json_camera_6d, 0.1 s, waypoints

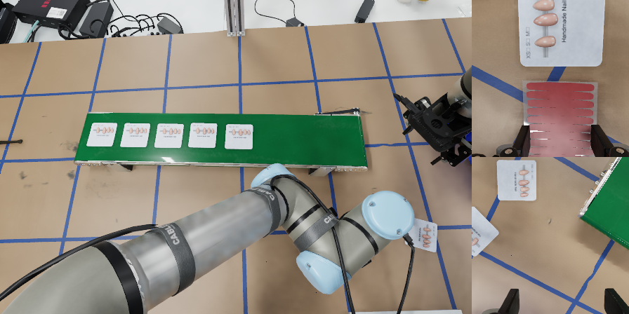R 418 -23 689, 4 41 91, -50 -78 38, 83. L 251 214 762, 5 40 91, 50 78 -37, 60. Camera 811, -5 -40 -91
{"right": {"position": [0.418, -0.023, 0.689], "rotation": [-0.864, 0.474, -0.172, -0.502, -0.778, 0.377], "gripper": 0.083}, "left": {"position": [0.251, 0.214, 0.762], "rotation": [0.866, -0.473, 0.162, 0.497, 0.783, -0.374], "gripper": 0.060}}

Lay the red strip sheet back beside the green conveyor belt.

{"right": {"position": [0.418, -0.023, 0.689], "rotation": [-0.864, 0.473, -0.172, -0.502, -0.779, 0.376], "gripper": 0.083}, "left": {"position": [0.250, 0.205, 0.741], "rotation": [0.866, -0.474, 0.160, 0.498, 0.782, -0.374], "gripper": 0.050}}
